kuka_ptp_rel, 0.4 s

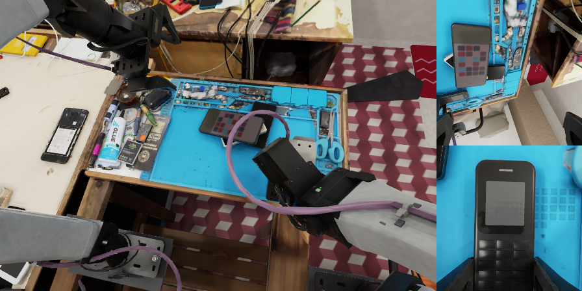R joints 49 83 31 -20 17 46, 208 -89 29, 41 3 -91, 1 -100 -3, 45. L joints -1 90 79 -59 25 -96, 347 168 215, 31 -43 -85, 95 6 31, 88. Camera 51 -2 560, 37 14 -92, 17 -98 -8

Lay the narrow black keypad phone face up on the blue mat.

R: PTP_REL {A1 0.01, A2 0.05, A3 0.00, A4 -0.01, A5 0.11, A6 0.01}
R: GRIP(33.2)
L: GRIP(89.3)
